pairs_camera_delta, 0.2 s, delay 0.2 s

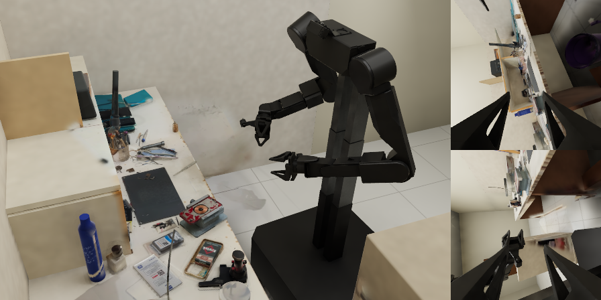R 155 -46 2076, -17 75 -63, 4 65 76, 59. L 192 64 1921, -92 -1 40, 15 92 36, 56. Base. Camera 1261, 0 -83 -56

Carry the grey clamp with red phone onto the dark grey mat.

R: position x=+0 y=+0 z=+0 rotation rx=+0.1 ry=+0.0 rz=+0.1 grip=-1 | L: position x=+0 y=+0 z=+0 grip=-1 | base forward=+19 left=+5 turn_left=+0.4
